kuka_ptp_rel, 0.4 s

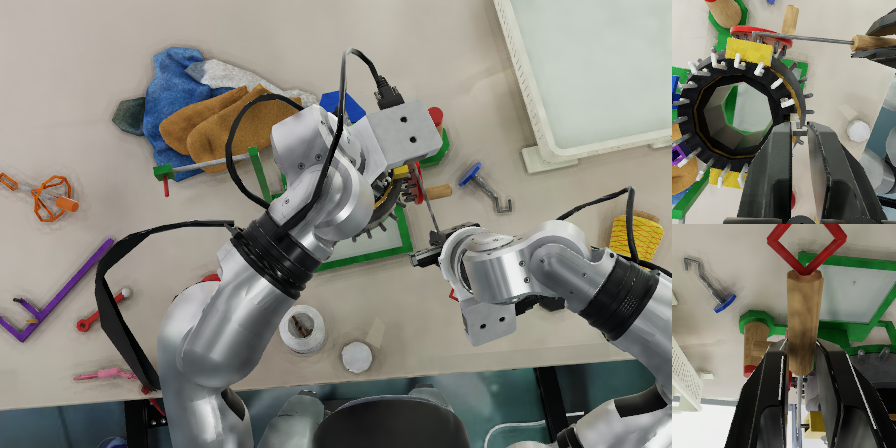R joints -129 -71 99 -14 -5 -48 61, 259 -88 187, 33 10 -94, -30 95 0, 13. L joints -141 29 -100 40 -59 67 -81, 307 -3 266, 10 -32 -94, -94 -34 2, 9. Camera 90 39 927, 26 -1 -96, -4 -100 0

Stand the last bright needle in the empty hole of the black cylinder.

R: GRIP(0.0)
L: PTP_REL {A1 0.17, A2 0.85, A3 -0.20, A4 -1.82, A5 -2.53, A6 0.03, A7 2.87}
L: GRIP(0.0)
